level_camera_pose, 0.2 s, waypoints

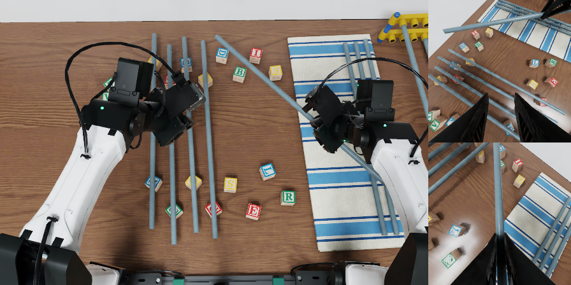R 235 780 344, -34 81 48, 72 -10 68, 12. L -62 718 329, 53 78 34, 54 1 -84, 39. Camera 925, 0 94 35, 100 0 0
R559695336466581548572490568012 L485680332553578534554501416039

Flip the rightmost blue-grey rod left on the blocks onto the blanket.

R570695334476580555587493549000 L486684326545578543573495432031
